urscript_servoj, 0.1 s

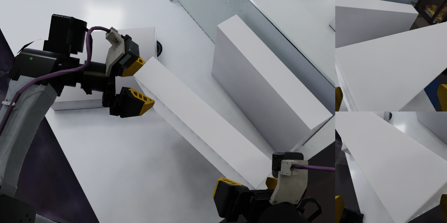R joints 68 59 71 -57 24 56, 165 -85 311, 63 45 -63, 19 -88 -44, 93. L joints -5 96 92 -61 62 40, 345 130 299, 11 -90 -42, -90 -27 34, 93. Camera 57 0 901, 36 12 -93, 14 -99 -8
servoj([1.1785, 1.0211, 1.2451, -0.9870, 0.4223, 0.9792]) # right
rq_move(0) # right
servoj([-0.0957, 1.6718, 1.6090, -1.0616, 1.0866, 0.6896]) # left
rq_move(0) # left

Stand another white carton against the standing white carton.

servoj([1.1114, 1.0347, 1.2624, -0.8181, 0.4311, 0.9165]) # right
servoj([-0.1788, 1.8176, 1.7762, -1.0406, 1.2789, 0.7482]) # left
